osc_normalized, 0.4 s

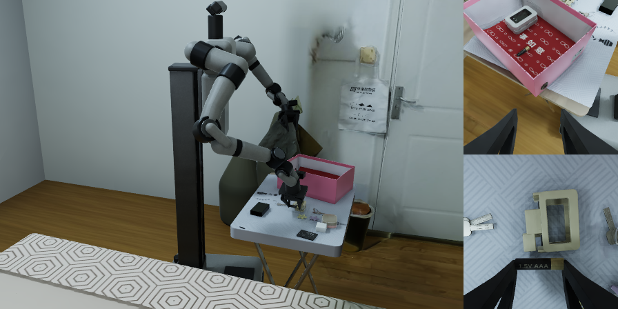R 369 -194 30, 11 34 -93, 95 -31 0, 41. L 359 283 207, 22 -75 -62, -96 -28 -1, 39. Base. Camera 302 -1827 837, -11 93 -34, 99 11 0

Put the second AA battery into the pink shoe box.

[0.016, -0.032, 0.320, -0.011, -0.023, 0.008, 0.30, 0.000, 0.000, 0.000, 0.000, 0.000, 0.000, 0.10, 0.000, 0.000, 0.000]
